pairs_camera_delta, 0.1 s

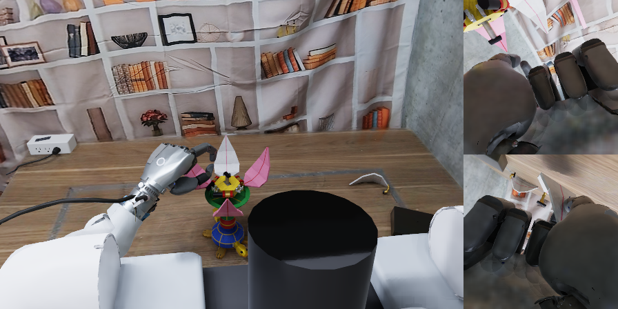R 274 244 941, 3 19 98, -32 93 -17, 2, tips -26 -165 220, -24 -173 221, -7 -148 128, 12 -151 122, 32 -151 116. L -41 18 889, 69 0 72, 2 -100 -2, 4, tips -35 160 224, -36 171 225, -12 147 136, 10 150 133, 29 151 125. Camera 813, 0 -81 -59

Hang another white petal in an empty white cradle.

R: position x=+1 y=-5 z=-1 rotation rx=+0.3 ry=+0.0 rz=-0.1 grip=-2 thumb thumb_x=+0 thumb_y=+1 thumb_z=+0 index index_x=+0 index_y=+0 index_z=+0 | L: position x=+0 y=+0 z=+0 rotation rx=+0.0 ry=-0.1 rz=+0.0 grip=-1 index index_x=+0 index_y=+0 index_z=+0 ring ring_x=+0 ring_y=+0 ring_z=+0
